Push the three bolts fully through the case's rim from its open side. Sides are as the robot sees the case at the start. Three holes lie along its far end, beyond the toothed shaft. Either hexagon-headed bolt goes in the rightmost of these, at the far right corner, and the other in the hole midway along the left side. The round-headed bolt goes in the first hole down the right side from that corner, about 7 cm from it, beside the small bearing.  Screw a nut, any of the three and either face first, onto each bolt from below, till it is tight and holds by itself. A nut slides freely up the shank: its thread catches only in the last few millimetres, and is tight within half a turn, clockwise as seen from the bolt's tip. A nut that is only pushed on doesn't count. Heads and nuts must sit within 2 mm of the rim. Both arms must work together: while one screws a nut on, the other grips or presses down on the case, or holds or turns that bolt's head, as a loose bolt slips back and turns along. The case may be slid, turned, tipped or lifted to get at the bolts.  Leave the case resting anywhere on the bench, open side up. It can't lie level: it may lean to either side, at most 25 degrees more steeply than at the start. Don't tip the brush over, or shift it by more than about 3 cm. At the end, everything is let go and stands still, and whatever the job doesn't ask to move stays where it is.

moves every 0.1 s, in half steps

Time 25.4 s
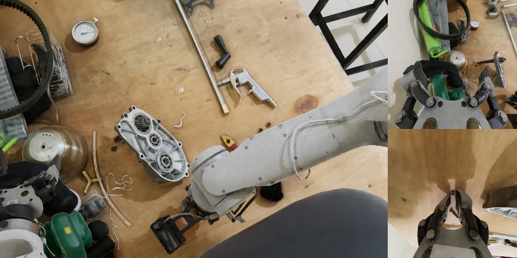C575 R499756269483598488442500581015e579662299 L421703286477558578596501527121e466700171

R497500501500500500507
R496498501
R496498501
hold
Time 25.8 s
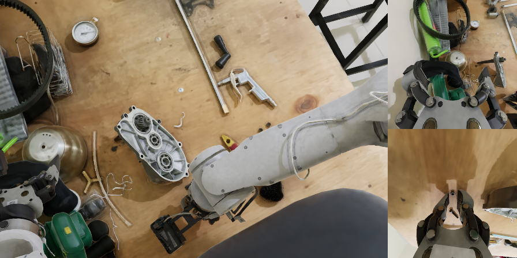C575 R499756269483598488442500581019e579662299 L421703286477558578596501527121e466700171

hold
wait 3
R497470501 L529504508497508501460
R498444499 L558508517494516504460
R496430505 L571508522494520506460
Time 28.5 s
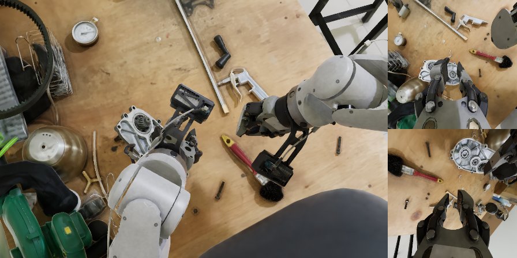C575 R522719305443582498422447533019e630640285 L495714305519577561586516452016e468699196

R530476551512490513500 L543516499494518506500
R531476550510490512500 L540516495494518506500
R532470552513482517500 L547522487491526507500
R530478551512488513500 L538518490492520504500
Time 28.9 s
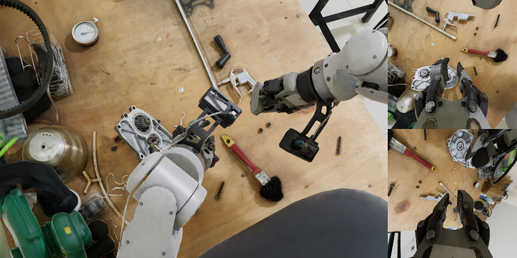C575 R528713316434575497426435517019e635638280 L506719303525582552576517437016e467698201

R531478550510488512500 L535516491494518504500
R532470552513482517500 L545522487491524507500e487492525
R531476550512488513500 L538518488492520505500e482490525
R532478548512488513500 L533518491494520506500
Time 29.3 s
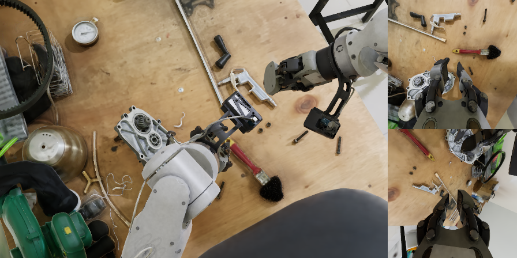C575 R534708324426567494432427504019e636638279 L513723300529585543565515426016e466697205

R532470552515482516500 L541524487493524508500
R529476549511488510500 L536518490494520504500
R511486528505496504500 L536518490494520504500e487488529
R499494508 L536520490492520505500e483484534
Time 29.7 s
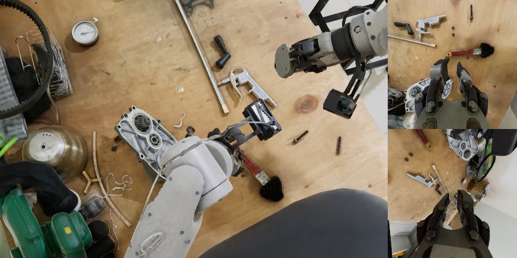C575 R538705331423563492437423495019e636637279 L521727298532588534552513416016e465695209

R497496501 L531518490494518506500
R497496501 L517510495496510505500
R497496501 L517508495497510503500
R499496502 L519508494497510503500e480484527
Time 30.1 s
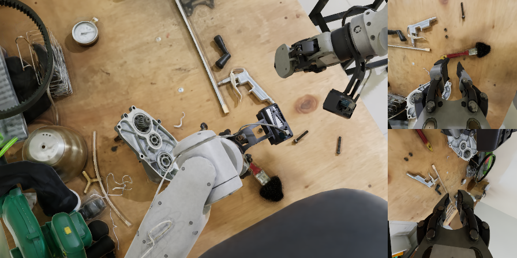C575 R538705331423563492437423495019e636637279 L526729296533590528544512411016e465693213

R499496502 L519508494497510503500e475482529
L509510499499510504500
L510508497497508503500
L512506496497506501500
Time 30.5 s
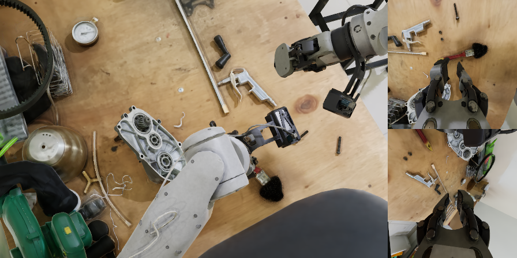C575 R538704331423563492437422494019e636637279 L528731295532591524539511408016e462690217

L514504497499506502500e481482523
L512508496497506501500e475480527
L500506500499506504500
hold
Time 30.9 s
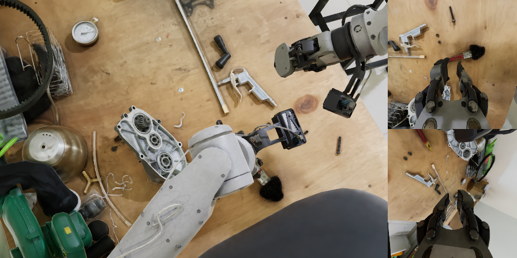C575 R538704331423563492437422494019e636637279 L530732295533592522536510407016e459687221

hold
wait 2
Le478486513
Le457468529
L494500504e451458535
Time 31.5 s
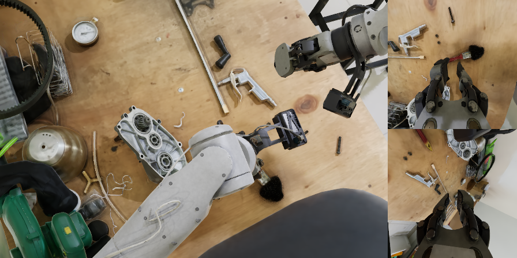C575 R538704331423563492437422494019e636637279 L531732295533592522535509407016e455684224

L495500502e452452538
L496502501e453444541
L494504500e453438542
L491502501
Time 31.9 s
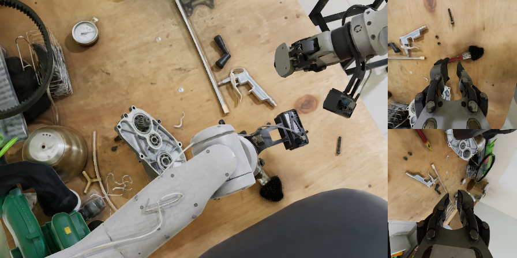C575 R538704331423563492437422494019e636637279 L531731295533592522534510407016e449677230

L491504501
L496504499
hold
hold
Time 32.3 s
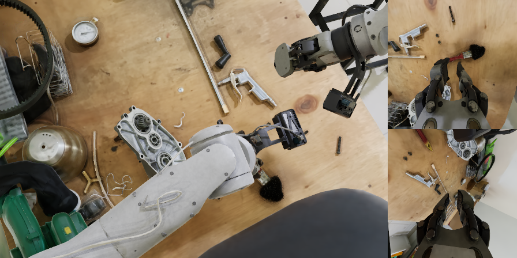C575 R538704331423563492437422494019e636637279 L531732295533592522535510407016e448675231

hold
hold
hold
hold
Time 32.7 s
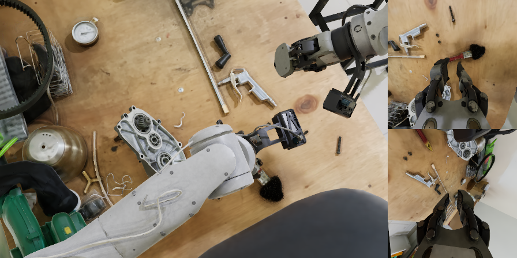C575 R538704331423563492437422494019e636637279 L530732295533592522535510407016e447673232

hold
L500500500516540510500
L500500500530580522500
L495500502535592526500
L495500502535592526500
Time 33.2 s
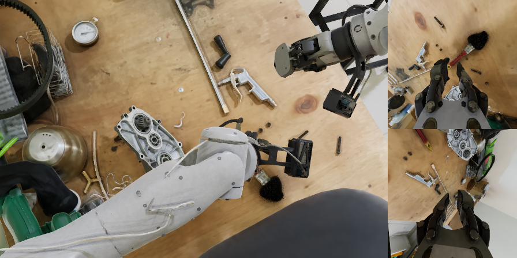C575 R538704331423563492437422494019e636637279 L531732294533592522487528405016e445668236

L492500504535592528500
L495500502535592528500e494406545
L495500502535592526500e504382553
L488500504537596528500
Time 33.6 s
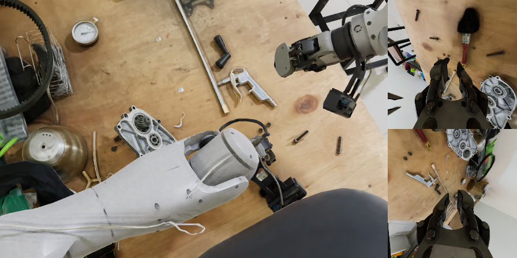C575 R538704331423563492437422494019e636637279 L531732294534591524422542454016e444648244

L488502504536596530500
L490502505538594531500
L488502504538594531500
L491502501537594528500e551416517
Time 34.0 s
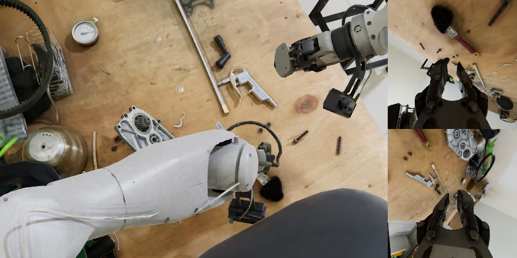C575 R538704331423563492437422494019e636637279 L531732294534591525408528527016e451630250

L471516487511554529500
L448532473485512535500
L472520483489500519500
L481518487491502514500
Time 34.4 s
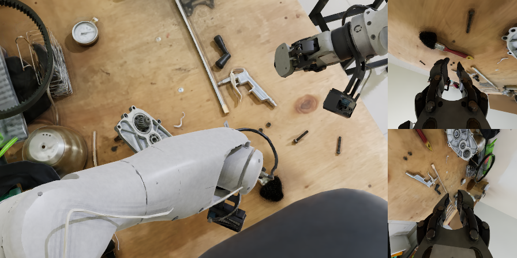C575 R538704331423563492437422494019e636637279 L524736290521596516409513540016e459624252

L471522481487500519500e512514502
L473522482489500519500e512518502
L491512488495500509500
L493510491495500509500
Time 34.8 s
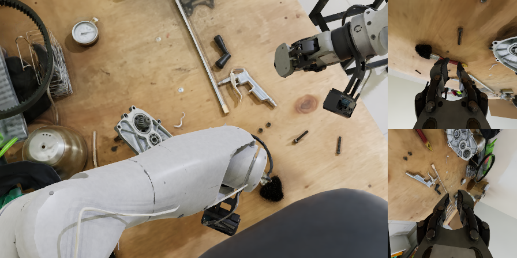C575 R538704331423563492437422494019e636637279 L519740287510599509408506539016e461626252

L487512489492500510500
L489512490493500508500e502518501
L490510492495500507500e496520501
L494510494496500505500
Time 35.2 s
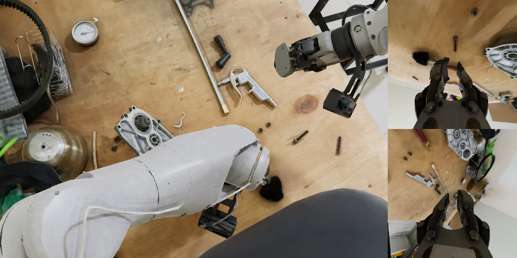C575 R538704331423563492437422494019e636637279 L516742285504600504408502539016e462628252

L494508494495500507500
L492508493495500507500
L492508493496500505500e498518499
L495506496e494516500
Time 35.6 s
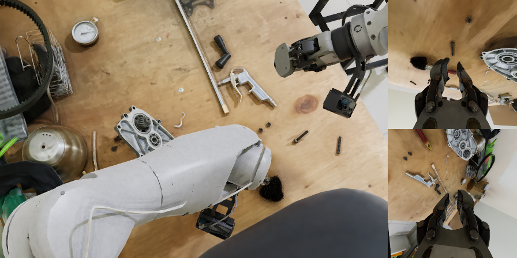C575 R538704331423563492437422494019e636637279 L514743283500600502408499540016e463630252

hold
hold
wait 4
L500518500
L501534498
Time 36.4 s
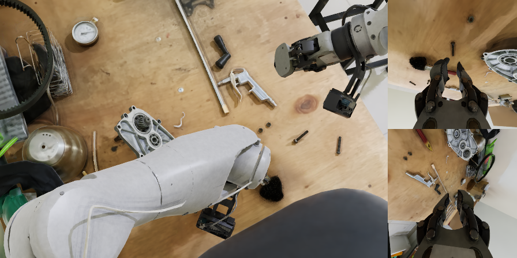C575 R538704331423563492437422494019e636637279 L515746283500600502408500539016e462632252

L499528496
L499524496
L499524497e495532496
L499524496e491534495
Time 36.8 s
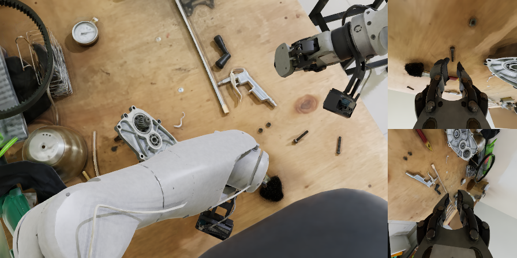C575 R538704331423563492437422494019e636637279 L514751283500600502408499540016e463637252

L502520494
L501512498
L498510499
L500512500
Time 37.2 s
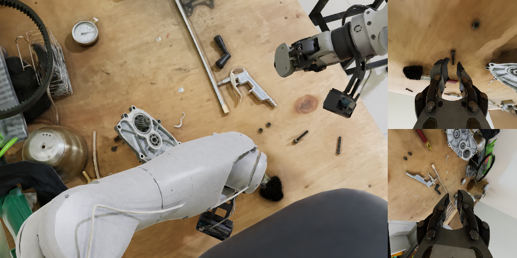C575 R538704331423563492437422494019e636637279 L514753283500600501408500539016e462640251

L500512500e495522496
L501510498e491524495
L501506496
L501504498
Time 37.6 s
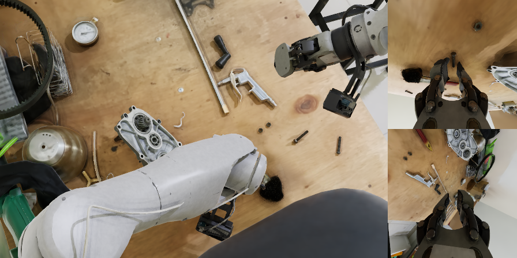C575 R538704331423563492437422494019e636637279 L514755282500600501408499539016e461643251

L499504502
L499504502
hold
Le495510496
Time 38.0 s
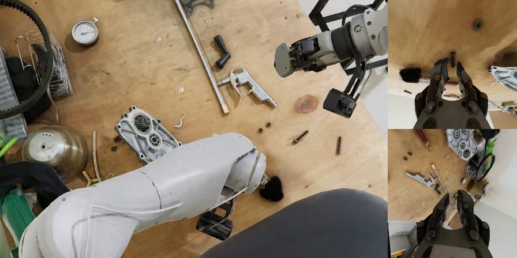C575 R538704331423563492437422494019e636637279 L514755283500600502408499539016e461644251

Le495510496
hold
hold
hold
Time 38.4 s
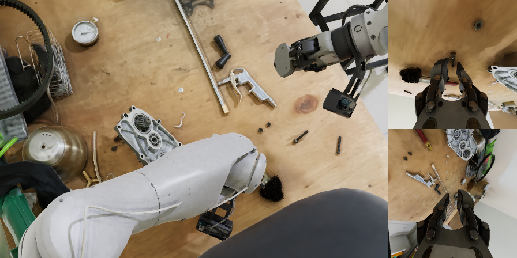C575 R538704331423563492437422494019e636637279 L514755283500600501408500539015e461645250

L499502497499500502485
L499502497499500502485
L501500498500502500494
hold
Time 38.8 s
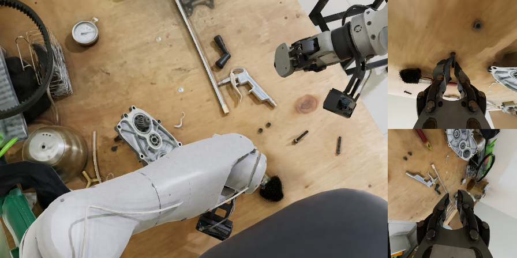C575 R538704331423563492437422494019e636637279 L514755283500600501408499539004e461645250

hold
hold
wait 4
R494498470 L499480502
R487496442 L499460502501500498497
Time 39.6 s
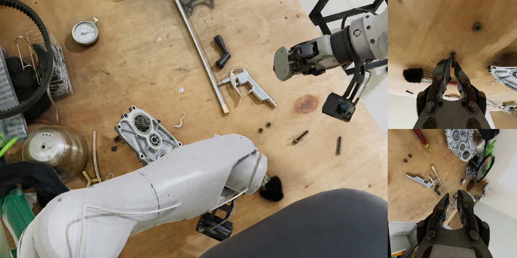C575 R537704328423563493437422494019e637637278 L514753282500600501408500540004e460643250

R485496429 L499450508
R485498429 L496452516502498490497
R486498427 L499454521502500482497
R486498427 L493458525505498481497
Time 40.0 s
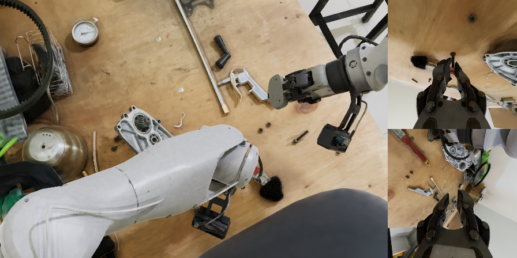C575 R533703314423563493437422494019e641637271 L514744284509600502409508540004e453638250

R486500427 L497454526504498478497
R482504427 L496450528503500474497
R484504443 L494460528503498480497
R479516465 L494456528504498478497
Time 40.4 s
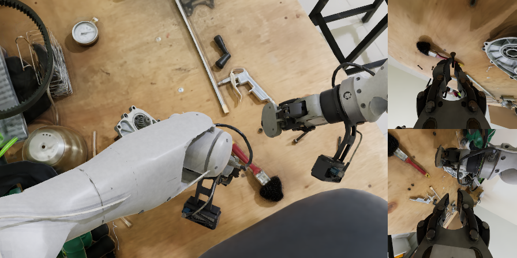C575 R530703302423563493437422494019e643638268 L514736289525597503411522540004e443635247

R471528481 L500444530505500470497
R478522485 L492462527504496482497
R477520487 L494468523503496486497
R474522495 L501462520501500479497
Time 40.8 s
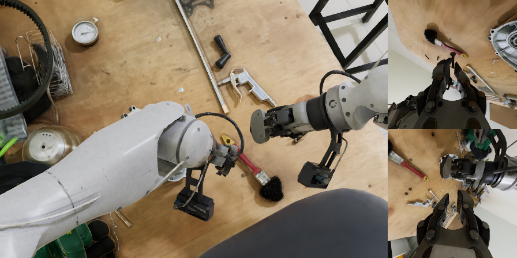C575 R525707300423563493437422494019e641638272 L514728293540591505416535541004e437634244

R475524493 L493462525503498480497
R487516495 L494478517502498490497
R495508496 L497482514501498492497
L500480513502500490497
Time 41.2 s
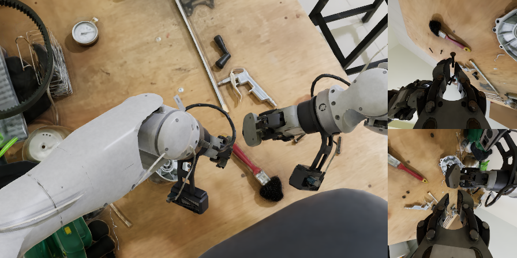C575 R522709299423563492437422494019e639639275 L514723296548587506419542541004e433634242

L495480515502498490497
L496484511501498492497
L498486512501500492497
L498486510501500492497
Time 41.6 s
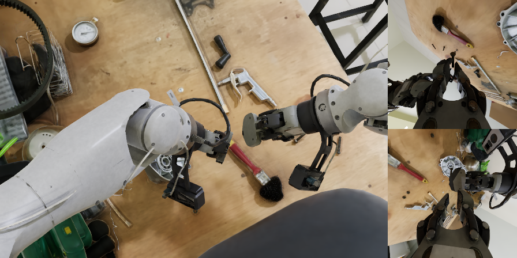C575 R522709299423563492437422494019e639639275 L513720297554584506422547541004e431635241

L496486511502498494497
L497486509502498494497
L500490506479466494497
L501496504455434494497
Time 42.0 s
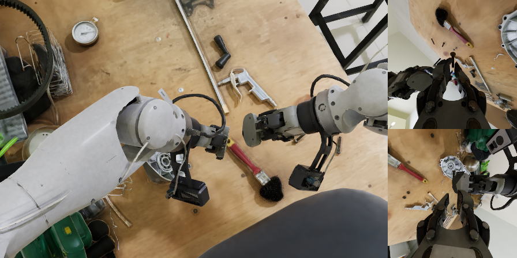C575 R522709299423563492437422494019e639639275 L513718298556583506418553521004e430636239

L504498501450426492497
L501498504451426493497
L501496503450426492497
L503496503450426492497e498528493
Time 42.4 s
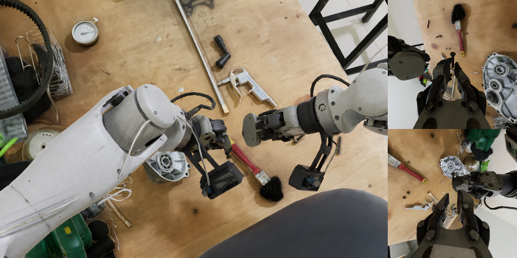C575 R522709299423563492437422494019e639639275 L513718298556583506428552454004e429643237

L502498505450426492497e501532492
L499498504450426497497
L501498503449426494497
L504496499448424492497
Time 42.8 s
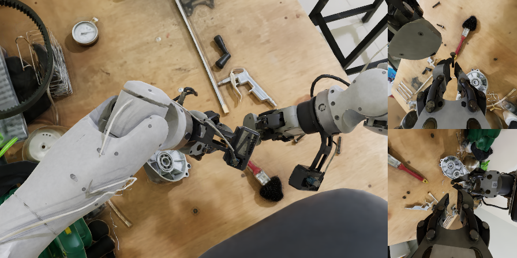C575 R522709299423563492437422494019e639639275 L513718298555583506460532414004e429651235

L500498500443420492497
L496500499438414495497e498468510
L493504495456442499497e498466512
L489506496475472504497e499476508
